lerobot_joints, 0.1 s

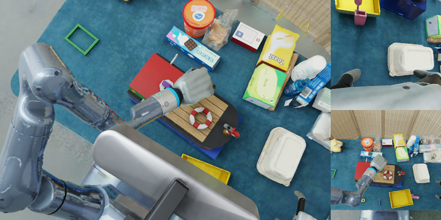R joints 4 -69 0 -94 -88 85 -9, 312 -378 149, 31 46 -83, 91 11 40, 97, tips -21 77 139, -27 160 136, -31 81 85, -49 78 81, -63 79 64. L joints -108 -60 0 -121 -9 60 59, 427 65 235, -3 -5 -100, 82 -58 0, 70, tips 22 85 133, 36 143 137, 29 80 71, 47 78 67, 63 84 55. Camera 216 14 1083, 14 10 -99, 58 -82 0
{"right_j1.pos": 4.2, "right_j2.pos": -69.4, "right_j3.pos": 0.4, "right_j4.pos": -93.6, "right_j5.pos": -88.1, "right_j6.pos": 85.0, "right_j7.pos": -8.7, "right_grip.pos": 100, "right_thumb_x.pos": -20.9, "right_thumb_y.pos": 76.9, "right_thumb_z.pos": 139.2, "right_index_x.pos": -27.0, "right_index_y.pos": 159.8, "right_index_z.pos": 135.6, "right_middle_x.pos": -31.0, "right_middle_y.pos": 81.3, "right_middle_z.pos": 84.9, "right_ring_x.pos": -49.3, "right_ring_y.pos": 78.2, "right_ring_z.pos": 81.1, "right_little_x.pos": -63.0, "right_little_y.pos": 79.4, "right_little_z.pos": 64.2, "left_j1.pos": -108.3, "left_j2.pos": -60.2, "left_j3.pos": 0.0, "left_j4.pos": -121.4, "left_j5.pos": -9.4, "left_j6.pos": 60.1, "left_j7.pos": 59.3, "left_grip.pos": 73, "left_thumb_x.pos": 21.6, "left_thumb_y.pos": 84.5, "left_thumb_z.pos": 133.2, "left_index_x.pos": 35.5, "left_index_y.pos": 143.2, "left_index_z.pos": 137.1, "left_middle_x.pos": 29.4, "left_middle_y.pos": 80.2, "left_middle_z.pos": 71.4, "left_ring_x.pos": 47.4, "left_ring_y.pos": 78.3, "left_ring_z.pos": 66.7, "left_little_x.pos": 62.7, "left_little_y.pos": 83.8, "left_little_z.pos": 54.8}

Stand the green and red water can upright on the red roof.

{"right_j1.pos": 4.2, "right_j2.pos": -69.4, "right_j3.pos": 0.4, "right_j4.pos": -93.6, "right_j5.pos": -88.1, "right_j6.pos": 85.0, "right_j7.pos": -8.7, "right_grip.pos": 100, "right_thumb_x.pos": -20.9, "right_thumb_y.pos": 76.9, "right_thumb_z.pos": 139.2, "right_index_x.pos": -27.0, "right_index_y.pos": 159.8, "right_index_z.pos": 135.6, "right_middle_x.pos": -31.0, "right_middle_y.pos": 81.3, "right_middle_z.pos": 84.9, "right_ring_x.pos": -49.3, "right_ring_y.pos": 78.2, "right_ring_z.pos": 81.1, "right_little_x.pos": -63.0, "right_little_y.pos": 79.4, "right_little_z.pos": 64.2, "left_j1.pos": -106.5, "left_j2.pos": -64.8, "left_j3.pos": 0.5, "left_j4.pos": -120.5, "left_j5.pos": -7.2, "left_j6.pos": 63.9, "left_j7.pos": 58.3, "left_grip.pos": 64, "left_thumb_x.pos": 21.0, "left_thumb_y.pos": 86.6, "left_thumb_z.pos": 131.7, "left_index_x.pos": 35.7, "left_index_y.pos": 140.6, "left_index_z.pos": 137.1, "left_middle_x.pos": 29.4, "left_middle_y.pos": 80.2, "left_middle_z.pos": 71.4, "left_ring_x.pos": 47.4, "left_ring_y.pos": 78.3, "left_ring_z.pos": 66.7, "left_little_x.pos": 62.7, "left_little_y.pos": 83.8, "left_little_z.pos": 54.8}
